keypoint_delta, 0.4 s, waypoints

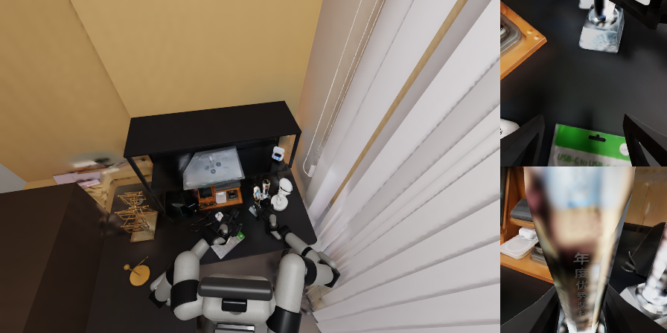R 65 1097 616, -56 18 81, 82 0 57, 35. L -56 1107 500, 41 67 62, 82 4 -58, 67. Camera 1199, 2 78 63, 100 -2 0

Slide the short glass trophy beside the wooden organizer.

R541481406600488562548488509 L603551566518401566497405549
